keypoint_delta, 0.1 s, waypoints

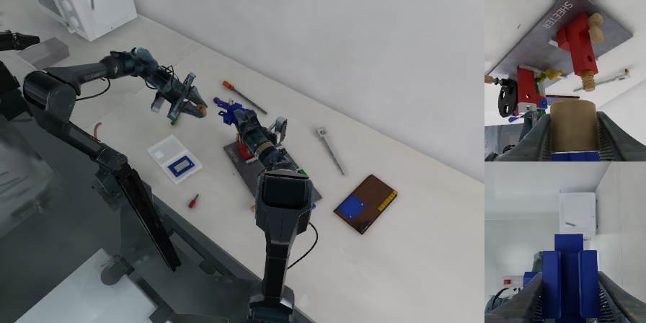R -10 683 646, -50 1 86, 1 100 -1, 34. L -129 697 695, 70 70 -14, 29 -11 95, 32. Camera 907, 0 81 58, 100 0 0

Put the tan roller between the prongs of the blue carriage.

R501500501498535498498467498 L502494513505485467529473526
